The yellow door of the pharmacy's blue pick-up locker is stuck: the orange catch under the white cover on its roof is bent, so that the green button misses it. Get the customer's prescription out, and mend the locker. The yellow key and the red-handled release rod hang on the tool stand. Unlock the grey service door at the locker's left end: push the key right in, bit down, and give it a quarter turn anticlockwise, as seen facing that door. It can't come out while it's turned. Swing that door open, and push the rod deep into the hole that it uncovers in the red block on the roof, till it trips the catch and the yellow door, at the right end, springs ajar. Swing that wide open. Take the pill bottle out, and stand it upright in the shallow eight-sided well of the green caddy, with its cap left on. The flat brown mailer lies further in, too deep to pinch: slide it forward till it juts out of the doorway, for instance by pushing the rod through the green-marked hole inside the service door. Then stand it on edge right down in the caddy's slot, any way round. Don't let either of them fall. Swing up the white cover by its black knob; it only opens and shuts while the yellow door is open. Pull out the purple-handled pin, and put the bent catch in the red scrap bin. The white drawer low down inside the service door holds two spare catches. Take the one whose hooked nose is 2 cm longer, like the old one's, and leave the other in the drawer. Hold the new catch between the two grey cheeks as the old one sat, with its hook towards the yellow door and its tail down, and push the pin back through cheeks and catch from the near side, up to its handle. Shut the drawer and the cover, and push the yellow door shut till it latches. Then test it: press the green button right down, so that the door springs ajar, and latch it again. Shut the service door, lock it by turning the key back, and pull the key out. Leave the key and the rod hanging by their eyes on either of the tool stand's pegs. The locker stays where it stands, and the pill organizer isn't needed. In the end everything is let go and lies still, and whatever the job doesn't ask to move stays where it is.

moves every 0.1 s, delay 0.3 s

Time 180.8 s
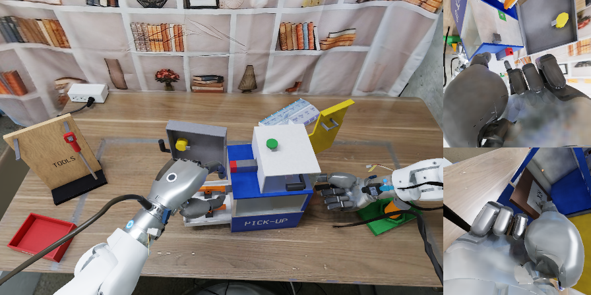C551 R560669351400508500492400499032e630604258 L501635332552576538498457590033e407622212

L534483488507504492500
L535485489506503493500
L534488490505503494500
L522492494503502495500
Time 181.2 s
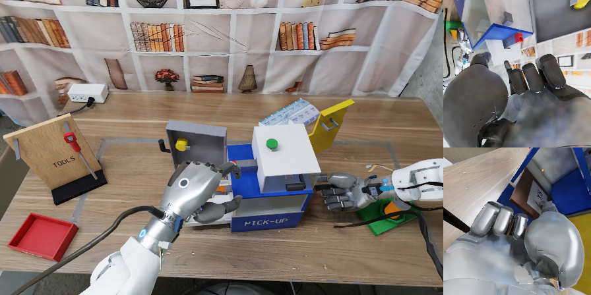C551 R560669351400508500492400499032e630603258 L510629328560568543497449586033e410625212

L518495496503502496500
L517496496503502497500
L517496496502502497500
L514497497502501498500
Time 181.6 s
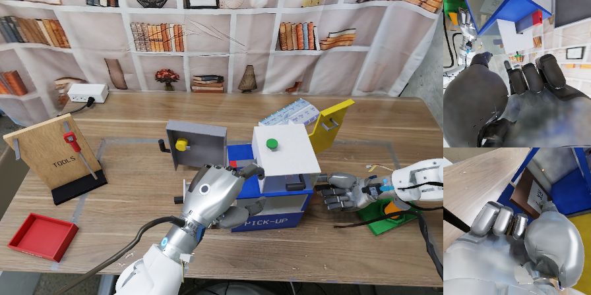C551 R560669351400508500492400499032e630603258 L521625324566560545495444582033e415630213

L512498498502501498500
L510498498
L508498498501501499500
L508498498501501499500
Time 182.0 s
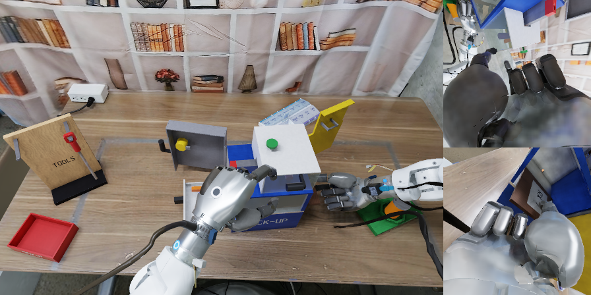C551 R560669351400508500492400499032e631603258 L527623323569556546495441580033e419633214

L507499499502500498500
L508499498
L505500499
L502500500
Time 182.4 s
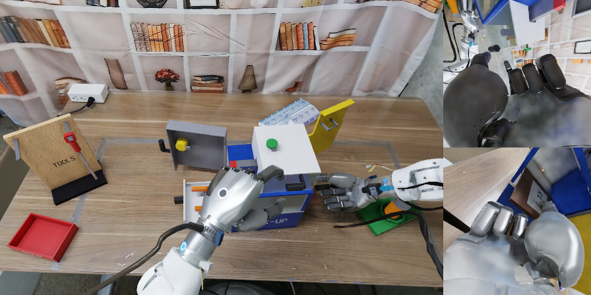C551 R560669351400508500492400499032e631603258 L530622322570553547494439579033e421634215

hold
hold
hold
R500500500500500500467 L507506505
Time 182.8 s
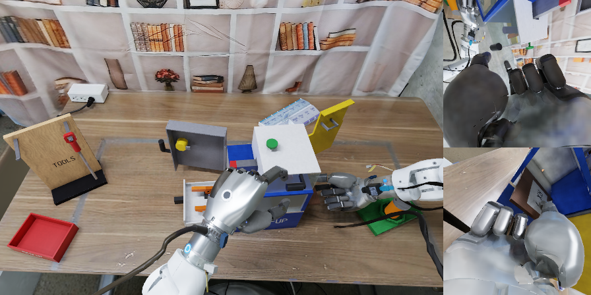C551 R560669351400508500492400499032e631603258 L531622322571553547494439579033e422635215

R500500500500500500467 L513511509
R515499502 L515511510
R530500503 L513509509
R527500504 L508505505
R526499504 L507505505
